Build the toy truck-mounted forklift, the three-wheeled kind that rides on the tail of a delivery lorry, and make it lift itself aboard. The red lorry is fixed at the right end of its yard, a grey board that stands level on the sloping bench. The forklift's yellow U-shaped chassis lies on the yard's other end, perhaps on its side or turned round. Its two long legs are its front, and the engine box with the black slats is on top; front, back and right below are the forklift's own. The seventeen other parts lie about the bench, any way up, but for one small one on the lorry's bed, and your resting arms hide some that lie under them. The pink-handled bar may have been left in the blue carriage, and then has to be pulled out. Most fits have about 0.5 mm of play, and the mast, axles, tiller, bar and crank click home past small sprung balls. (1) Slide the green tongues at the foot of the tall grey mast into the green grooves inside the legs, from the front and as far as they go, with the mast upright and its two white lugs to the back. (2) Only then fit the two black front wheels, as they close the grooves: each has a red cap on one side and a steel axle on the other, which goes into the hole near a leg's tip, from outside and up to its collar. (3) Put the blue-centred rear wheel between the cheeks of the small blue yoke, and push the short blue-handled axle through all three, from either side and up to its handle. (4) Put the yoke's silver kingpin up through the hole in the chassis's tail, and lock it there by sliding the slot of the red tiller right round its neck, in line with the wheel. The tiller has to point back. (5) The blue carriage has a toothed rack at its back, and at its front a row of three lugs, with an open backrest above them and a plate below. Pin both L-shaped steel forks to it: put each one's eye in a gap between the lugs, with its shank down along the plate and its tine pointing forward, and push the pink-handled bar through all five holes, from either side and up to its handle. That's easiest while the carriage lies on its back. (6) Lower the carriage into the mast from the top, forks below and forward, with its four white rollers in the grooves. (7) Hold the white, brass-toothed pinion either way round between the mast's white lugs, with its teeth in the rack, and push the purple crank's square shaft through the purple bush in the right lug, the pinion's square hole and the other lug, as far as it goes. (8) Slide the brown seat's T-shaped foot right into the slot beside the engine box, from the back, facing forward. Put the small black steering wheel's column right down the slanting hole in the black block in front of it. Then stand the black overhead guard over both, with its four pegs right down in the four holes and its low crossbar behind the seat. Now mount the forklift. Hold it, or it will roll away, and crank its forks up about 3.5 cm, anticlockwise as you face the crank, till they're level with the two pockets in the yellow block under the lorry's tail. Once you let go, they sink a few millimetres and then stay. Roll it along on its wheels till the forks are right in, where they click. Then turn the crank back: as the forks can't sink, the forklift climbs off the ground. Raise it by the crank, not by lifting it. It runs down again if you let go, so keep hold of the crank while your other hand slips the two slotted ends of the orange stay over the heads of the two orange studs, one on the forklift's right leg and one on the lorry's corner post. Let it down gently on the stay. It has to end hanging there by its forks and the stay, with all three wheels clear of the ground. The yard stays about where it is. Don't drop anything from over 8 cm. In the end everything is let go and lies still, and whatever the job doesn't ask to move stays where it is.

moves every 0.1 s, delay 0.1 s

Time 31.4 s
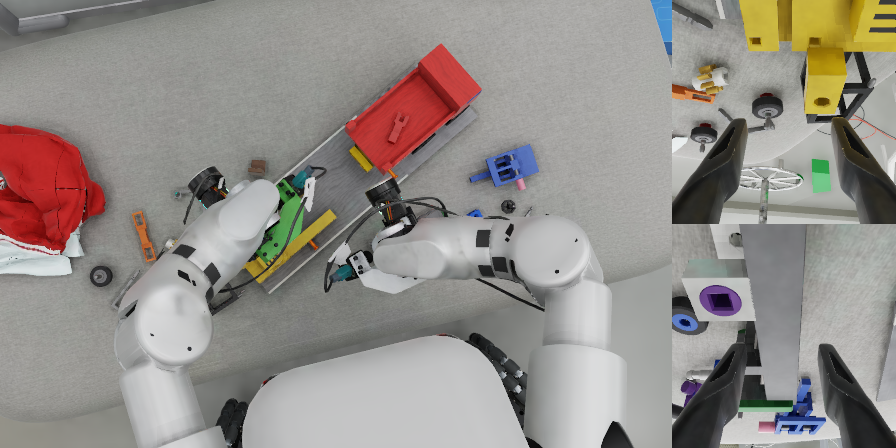C583 R530748277522594524454488588032e560684261 L468738268471593476565501424038e460675244

R500502500
R500503500
R500503500
hold
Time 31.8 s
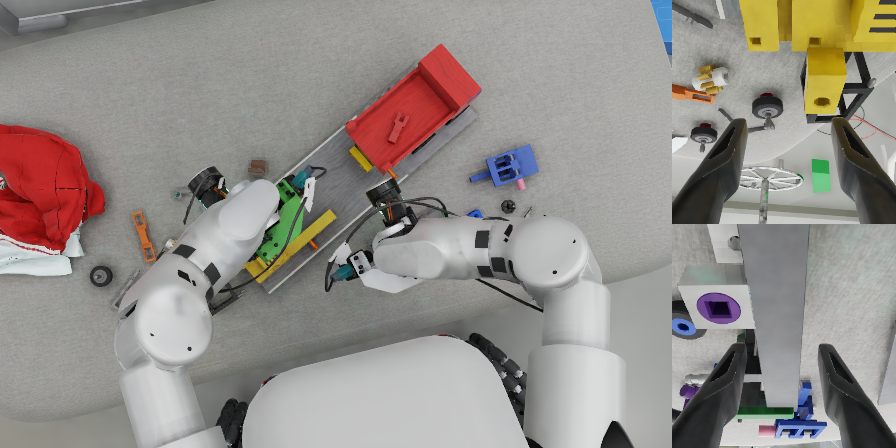C583 R530749277522594524454488588032e560685261 L468738268471593476565501424038e460675244

hold
hold
hold
R500500500500500500467
R500500500500500500468
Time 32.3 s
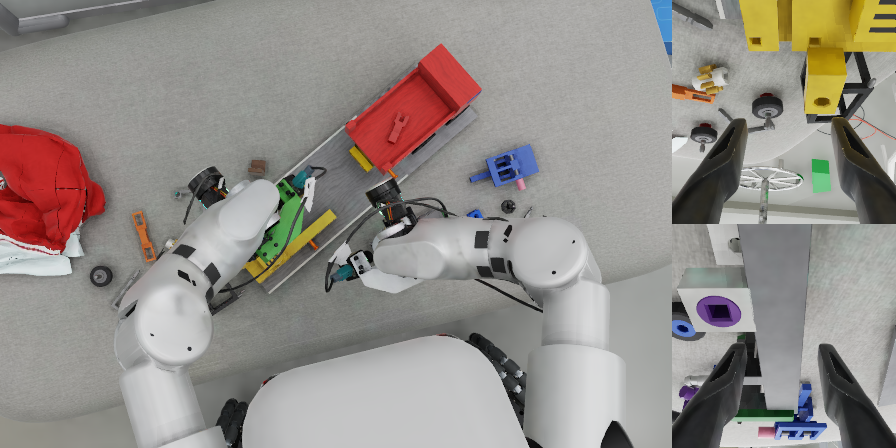C583 R530749277522594525454488588025e560685261 L468738268471593476565501424038e460675244

R500500500500500500482
R500500500500500500485
R500500500500500500485
R500500500500500500485
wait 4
R500494500
R500488500
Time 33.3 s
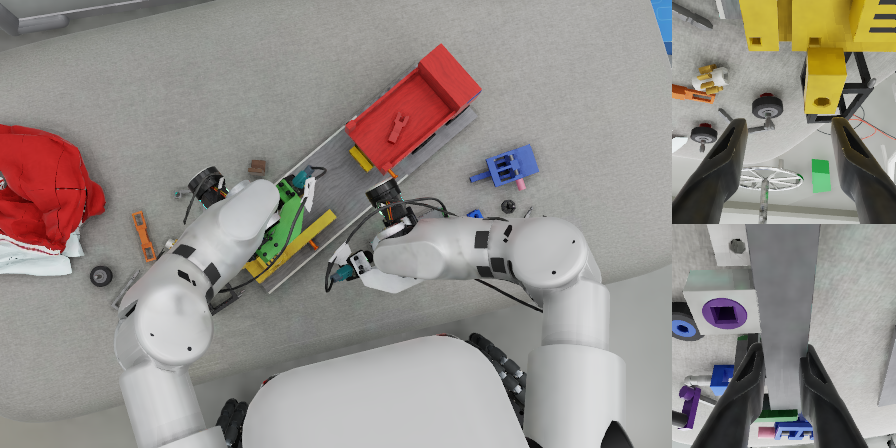C583 R530749277522594524454488588016e560684261 L468738268471593476565501424038e460675244

R500479502
R500474501
R500476502
R500480502
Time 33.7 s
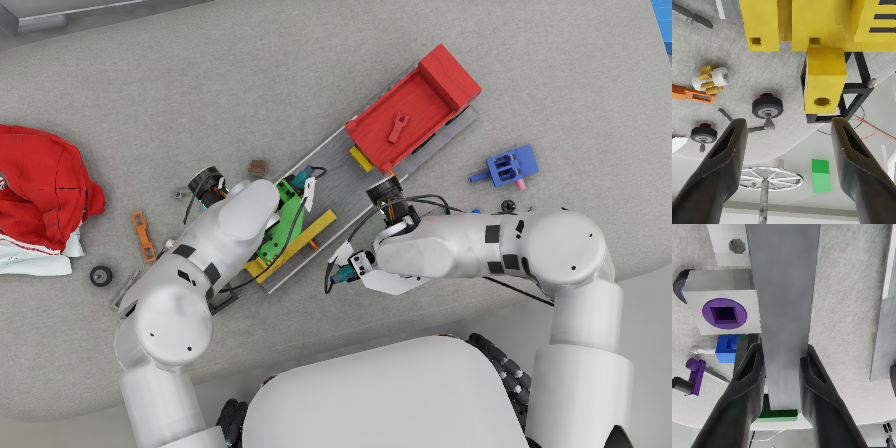C583 R530740276522594524453488588016e563680263 L468738268471593476565501424038e460675244

R501489501e501487504
R500496501e499491503
R500498501
hold
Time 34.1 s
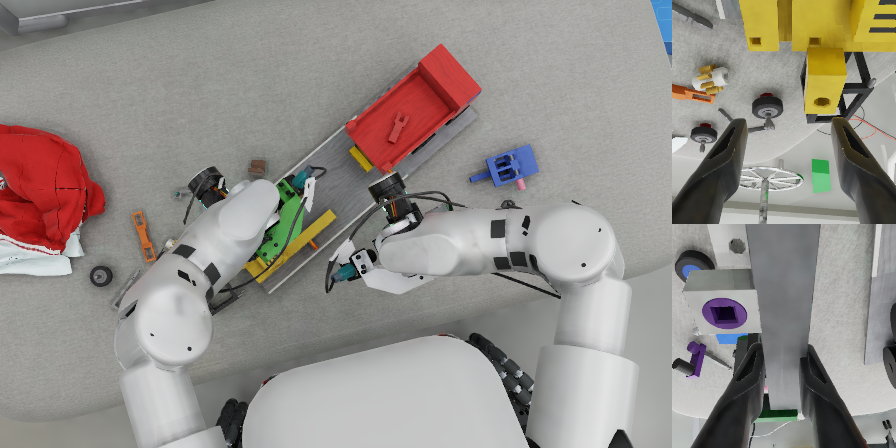C583 R531737277522594524454488588016e563677264 L468738268471593476565501424038e460675244

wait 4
L499501499500500498500e496500499
L499502495501500493500e488500496
L499503492502499488500e477501491
L498501491504498484500e470502486
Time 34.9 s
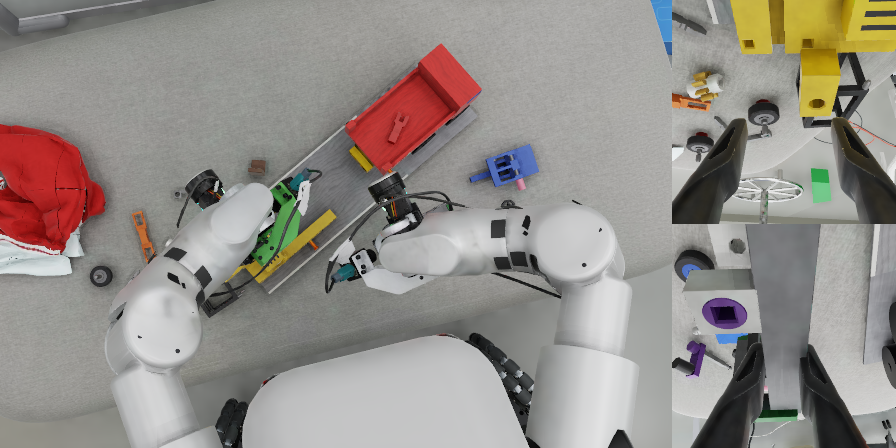C583 R531737277522594525454488588016e563676264 L468738267478595478565497424038e456675242

L499497492507498481500e466501482
L498492494509498481500e467499479
L497489496510498484500e471499478
L497488498509498488500e478499481
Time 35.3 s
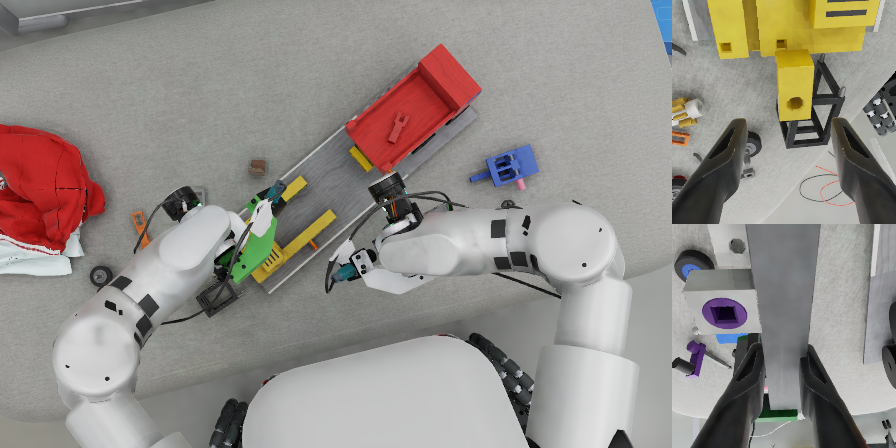C583 R531737277522594525454488588016e563676264 L468736265504599489564489424038e444675235

L498492499506498493500e487499488
L498497499503499498500e495499495
hold
hold
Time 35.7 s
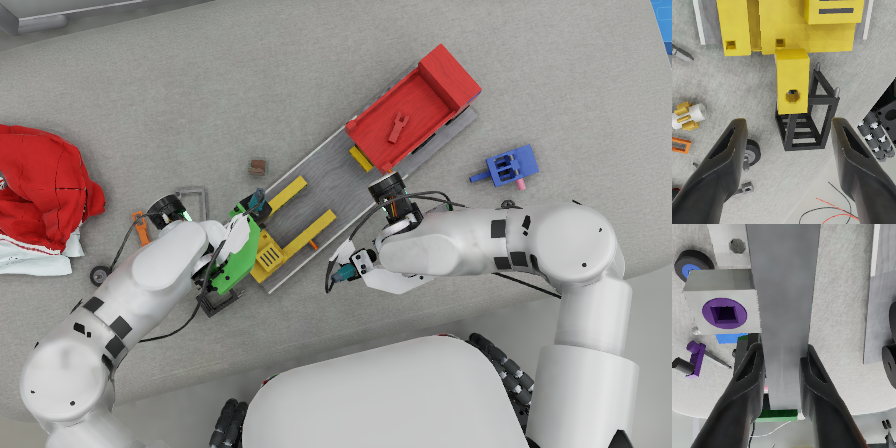C583 R531737277522594525454488588016e563676264 L468733264513599497564489424038e438674231

hold
hold
L500503500501500498500e499502498
L501509500505499495500e496508493
L501515499510498491500e492514486
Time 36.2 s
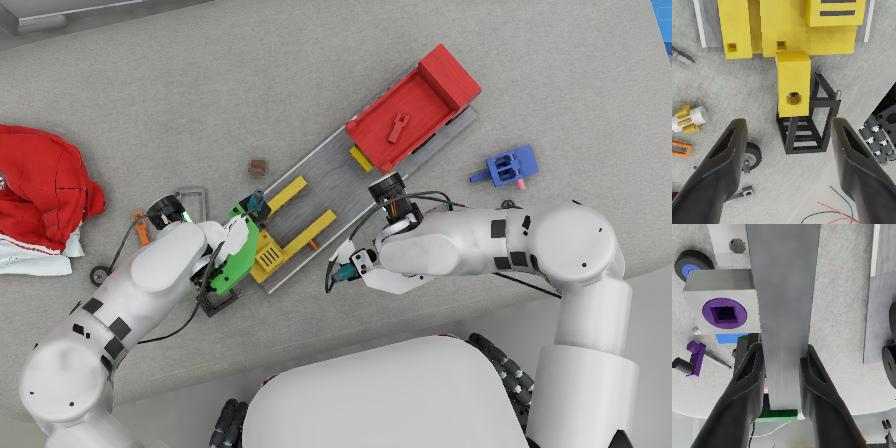C583 R531737277522594525454488588016e563676264 L468734265515599499564490424038e438675229

L501518496513498489500e490518479
L499518493514498488500e489518475
L497515491514498489500e490516473
L495511490513498491500e491512474
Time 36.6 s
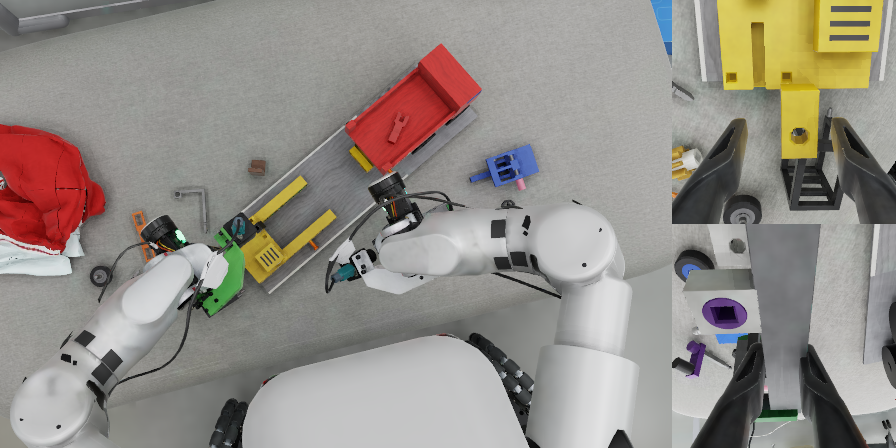C583 R531737277522594525454488588016e563676264 L468740264530593521565496424038e434682222

L496508490510499493500e493508479
L497505493506500497500e496504487
L499502496e499502495
hold
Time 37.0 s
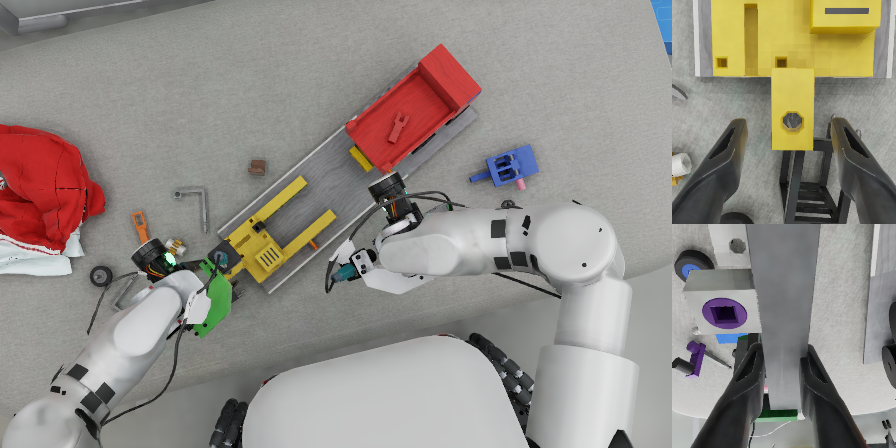C583 R531737277522594525454488588016e563676264 L466743261537587533565501424038e432685214

hold
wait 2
R497501499499501504490e502501499
R490502495495505513490e508505497
R482502492490510524490e516509494
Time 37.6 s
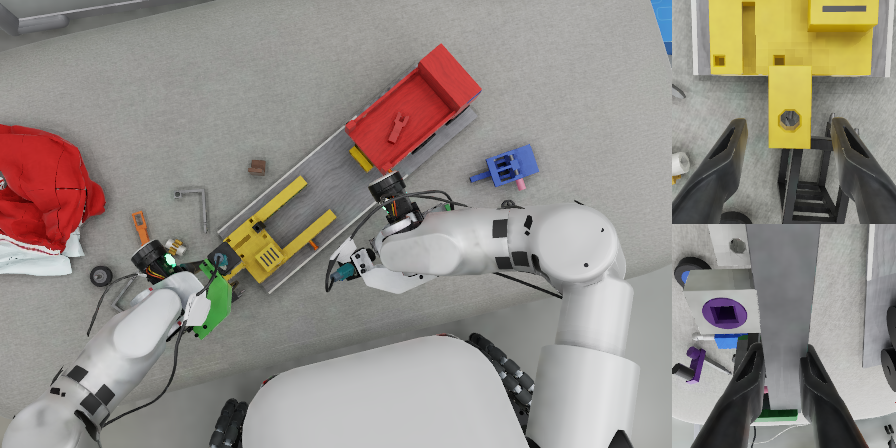C583 R529737276517596523456487589016e565677263 L466743261537587533565501424038e431685214

R477497493488514532490e521511491
R477488500489517536490e525511488
R481480509492518538490e527510486
R488474516496518536490e526507485
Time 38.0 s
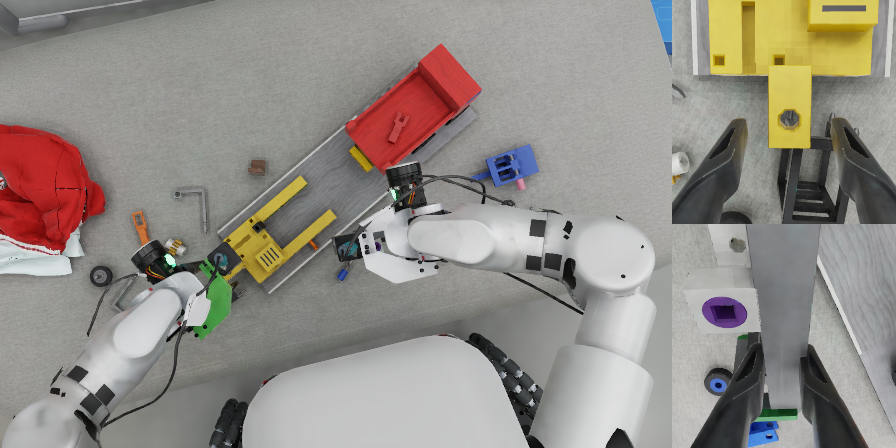C583 R518732276464593509487486598016e574681259 L466743261537587533565501424038e431685214

R496472519500516530490e523504485
R501476517502512523490e518502488
R503486511501507514490e511501492
R502495504500503505490e504500497
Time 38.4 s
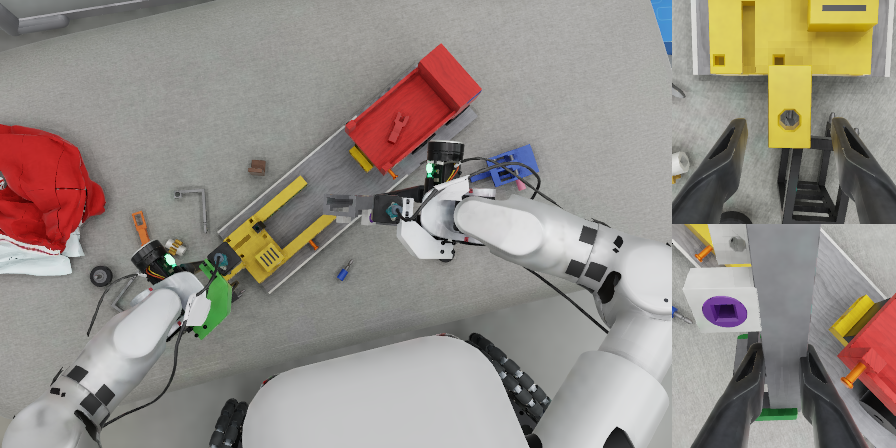C583 R517722283438576518509484598016e582682254 L466743261537587533565501424038e431685214

hold
hold
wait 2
R497501501500501502490e498503500
R489503505501504507490e494510499
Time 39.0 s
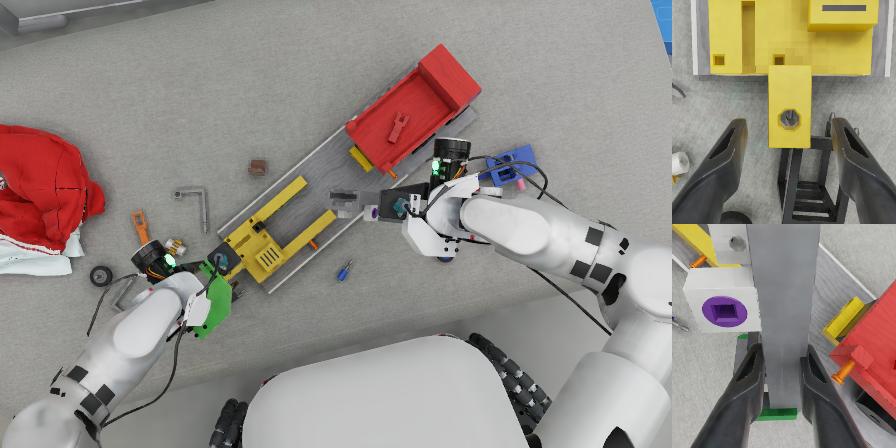C583 R517721284436574520512484598016e582683253 L466743261537587533565501424038e431685214

R480506511502509514490e488519497
R474509514502513519490e482527494
R474513515502517522490e478533489
R479517514502520524490e476535483
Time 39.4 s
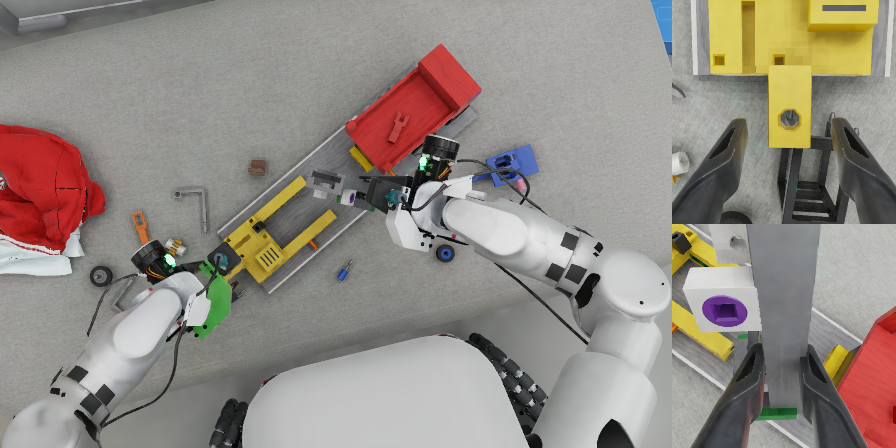C583 R507724290424553537535486593016e575693250 L466743261537587533565501424038e431685214

R487522511502522522490e475534477
R494527506502524518490e475531473
R501529499501523514490e477526471
R505528493500520510490e481520473
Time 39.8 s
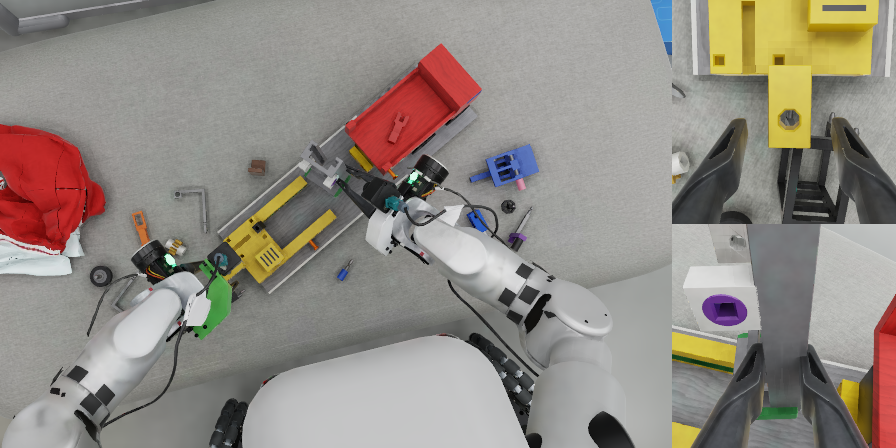C583 R505734294429530564566496575016e566705241 L466743261537587533565501424038e431685214

R506524492499515506490e485514478
R503515493499509503490e490508486
R501506496500504501490e496503494
R500502499
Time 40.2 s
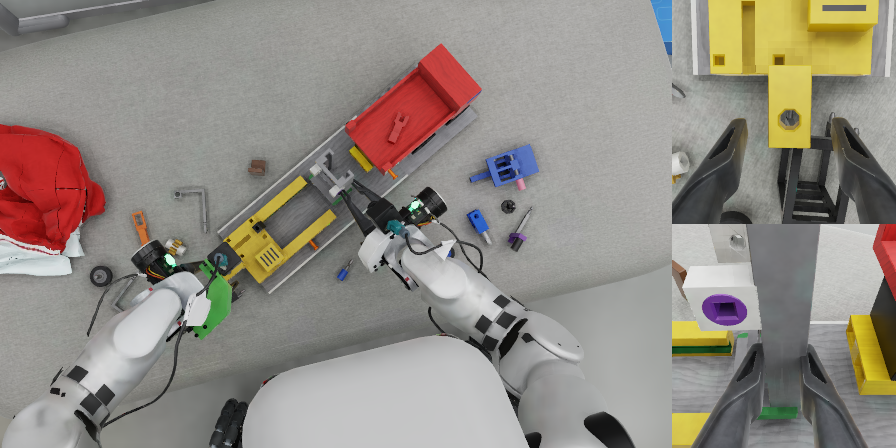C583 R506740292438526574577500564016e562709235 L466743261537587533565501424038e431685214

hold
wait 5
L501501501
L501502501
L501503501
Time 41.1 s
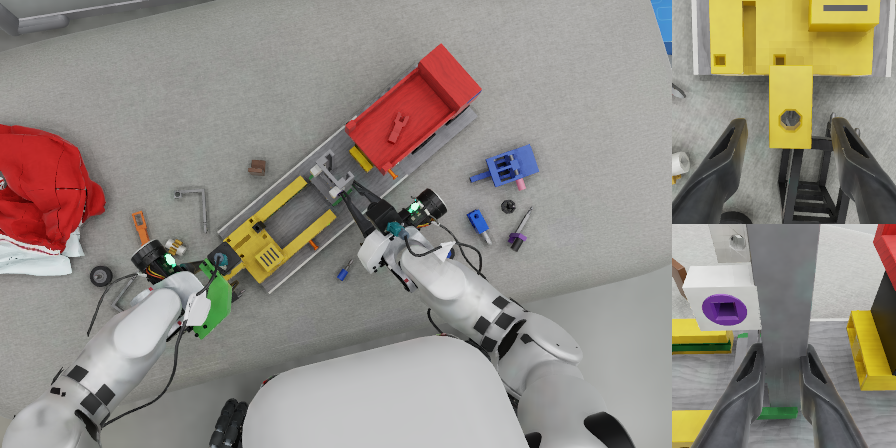C583 R506740292438526574577500564016e561710234 L466743261537587533566501424038e432685214

L502503501
L502503501
L502503500
L502503500
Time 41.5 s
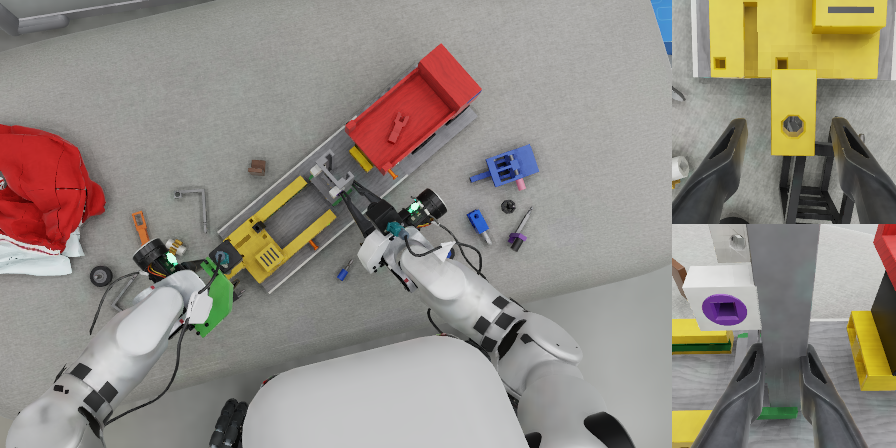C583 R506740292438526574577500564016e561710234 L466744261537587533566501425038e432686214

L502503501
L502503501
L502503501
L503503501
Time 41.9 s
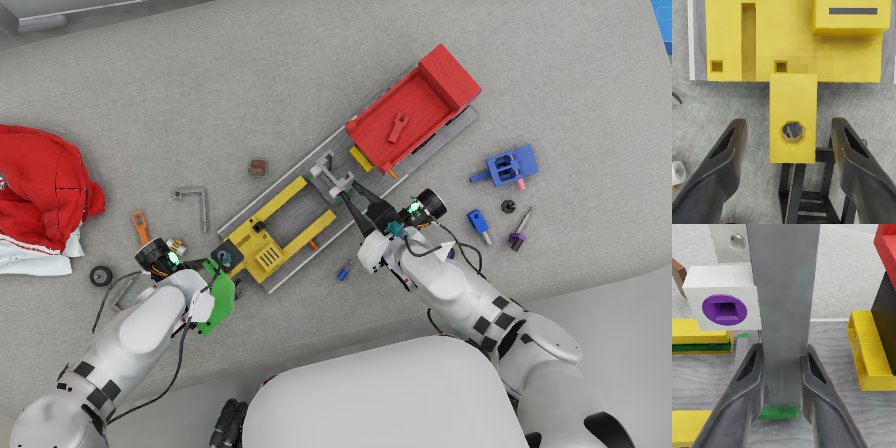C583 R506740292438526574577500564016e561710234 L467745262537587533566501425038e433686215

L503503501
L502503501
L502503500
L502503500
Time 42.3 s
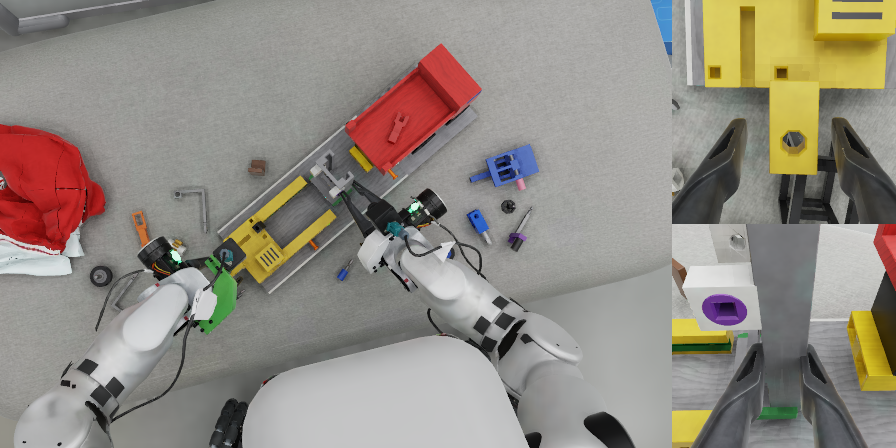C583 R506740292438526574577500564016e561710234 L467746262537587533566501425038e433687216

L502503501
L503503501
L503503501
L502502501
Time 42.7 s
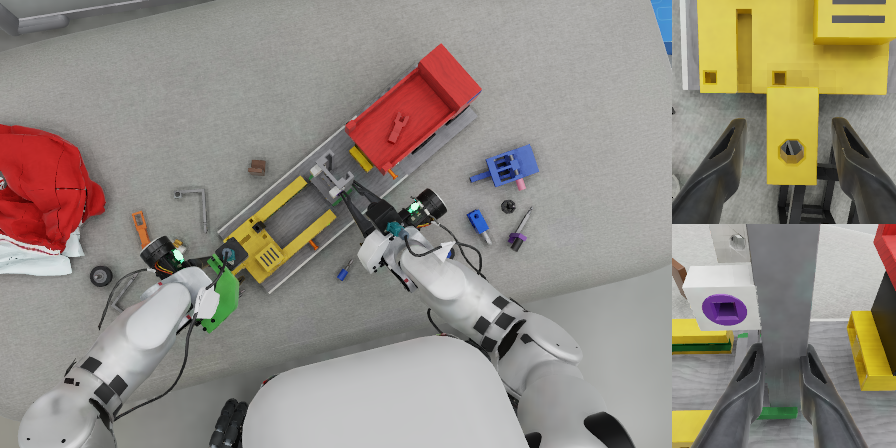C583 R506740292438526574577500564016e561710234 L468747263537587533566501425038e434688216

L502502500
L502503500
L502503501
L502502501
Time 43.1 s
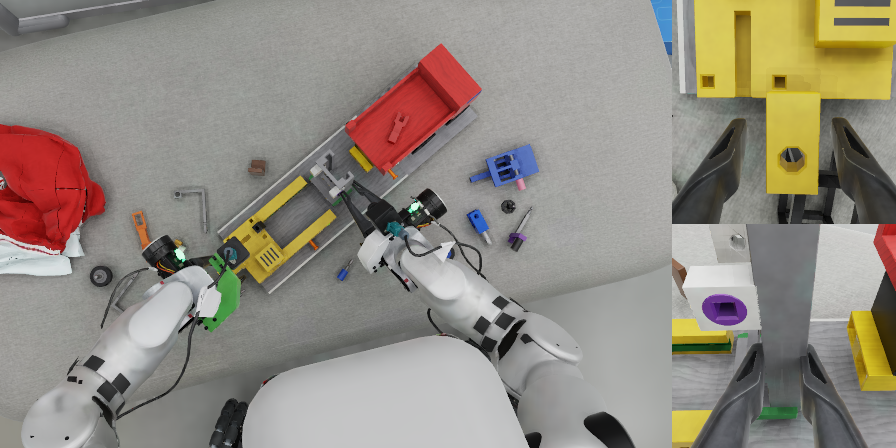C583 R506740292438526574577500564016e561710234 L468748263537587533566501425038e435688216

L502502500
L503503500
L503502500
L502501501
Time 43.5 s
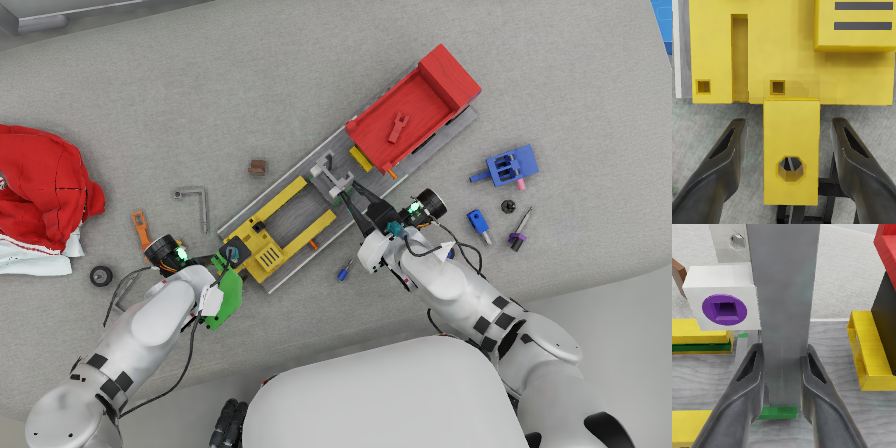C583 R506740292438526574577500564016e561710234 L469749263537587533566501425038e435689217

L501501500
hold
hold
L501500500500501499463
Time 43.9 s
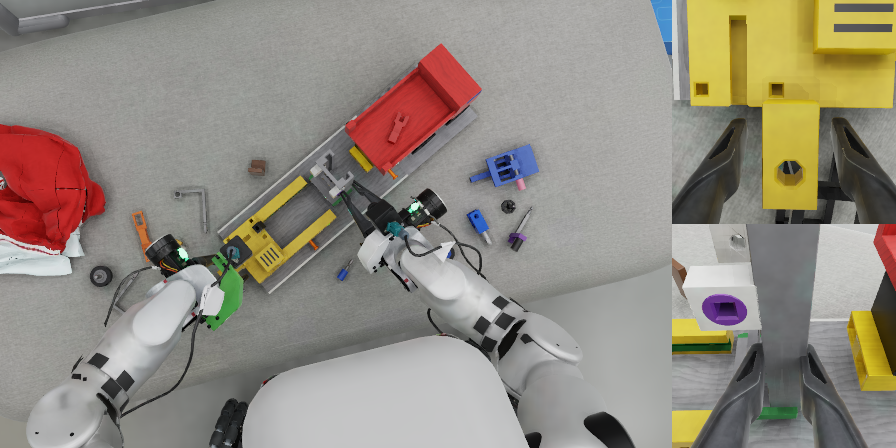C583 R506740292438526574577500564016e561710234 L469749263537587533566501425038e435689217

L500500500500501499463
L500500501500500500478
L500500500500500500484
L500500500500500500483
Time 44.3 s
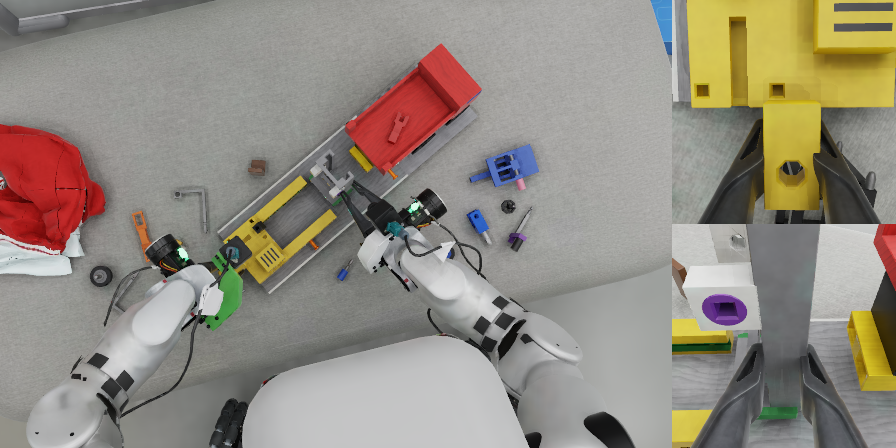C583 R506740292438526574577500564016e561710234 L469749263538587533565500424018e435689217

L500500500500500500483
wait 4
R500501499499499500490
R500502499
R500503499
hold
hold
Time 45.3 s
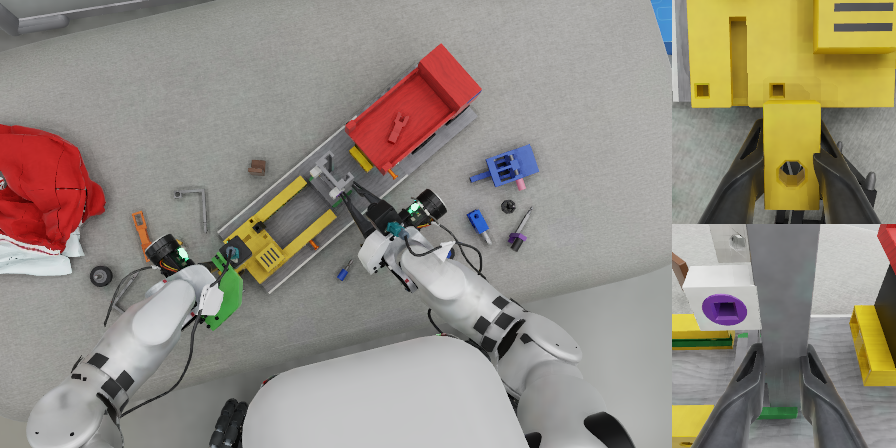C583 R506741291438526574577500564016e561710234 L469749263538587533565500424018e435689217

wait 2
R499500499500499499490
R499500498
R498500498
R498501498
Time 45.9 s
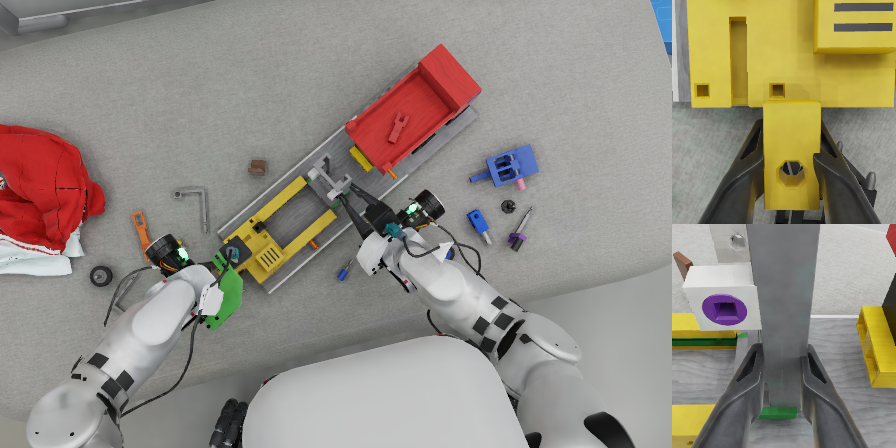C583 R506741291437527573576500565016e561710234 L469749263538587533565500424018e435689217

R498501497
R498501497500500501490
R495501496499499502490
R492500493498499502490
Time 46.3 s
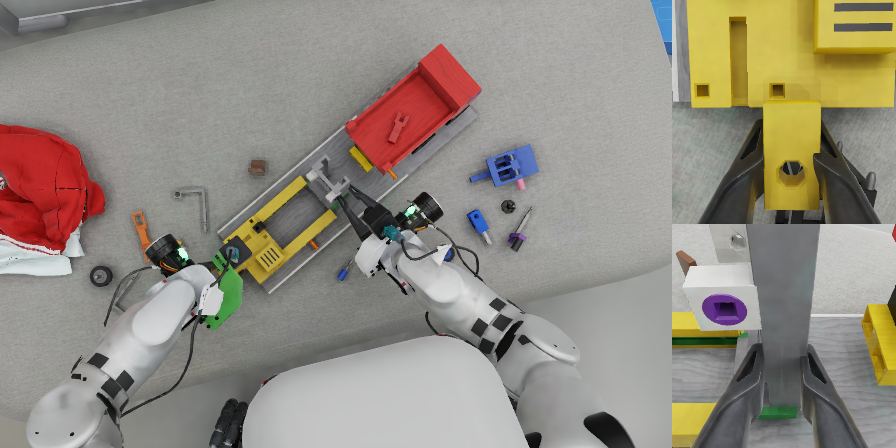C583 R505741290437526573576500565016e561710234 L469749263538587533565500424018e435689217

R492500492498499502490
R494500494
R494500495499499501490
R493500494
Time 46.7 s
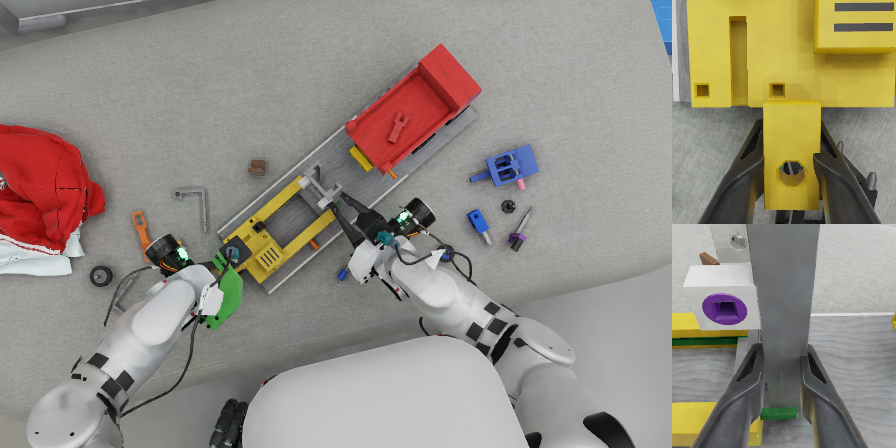C583 R502741288436526572575503566016e559710233 L469749263538587533565500424018e435689217

R491500492
R491500492499499501490
R492500492
R491500492
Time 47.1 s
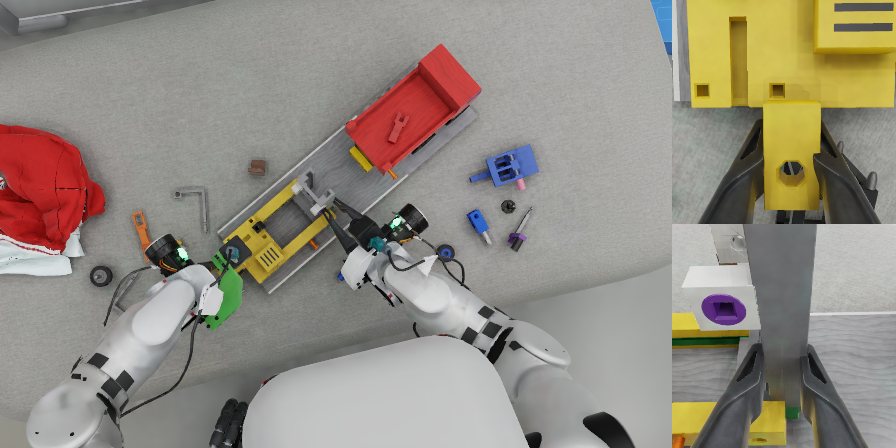C583 R500741285435526572575504566016e558711232 L469749263538587533565500424018e435689217

R491500492
R491500492
R492500492
R492500492
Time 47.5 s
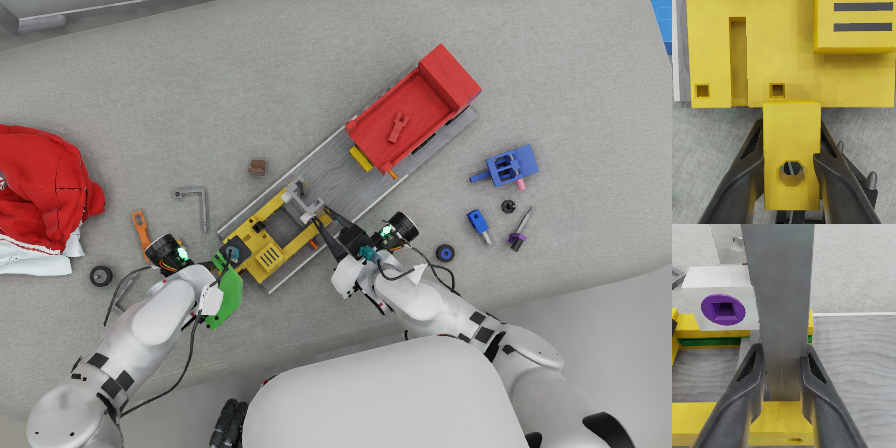C583 R496741283435526571575504566016e556711231 L469749263538587533565500424018e435689217

R492500493
R492500493
R494500495
R495500495
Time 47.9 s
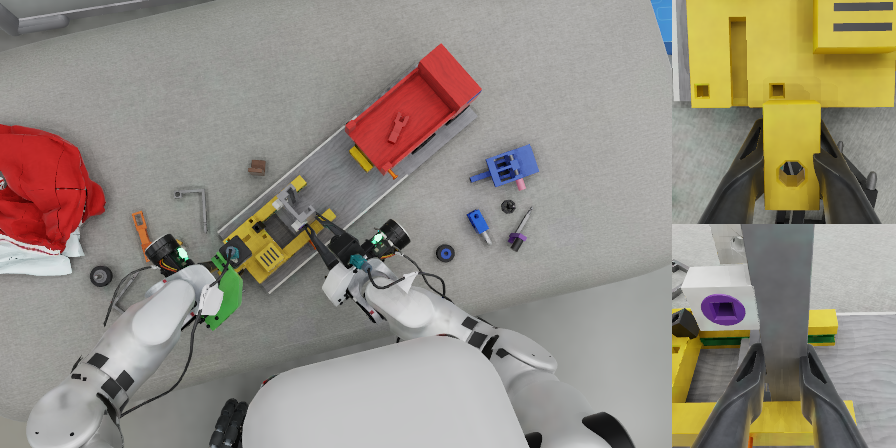C583 R494741280435526571575504566016e555712230 L469749263538587533565500424018e435689217

R495500494
R494500494
R495500495
R496500496
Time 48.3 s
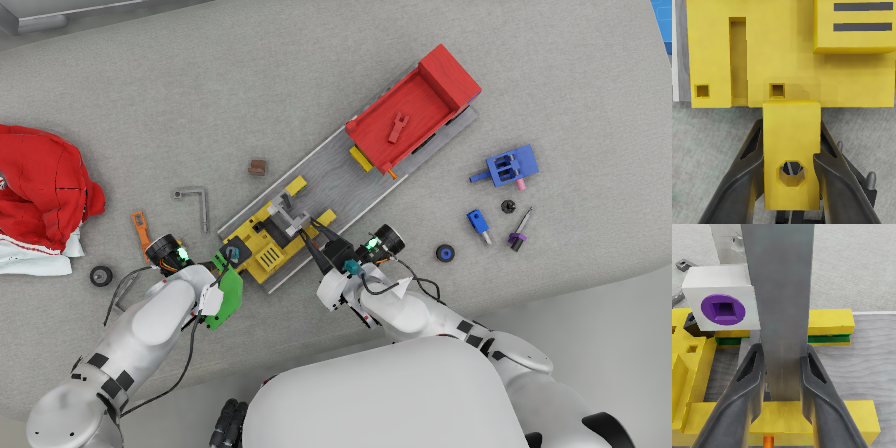C583 R492741279435526571575504566016e554712229 L469749263538587533565500424018e435689217

R496500497
R496500496
R497500496
R497500497
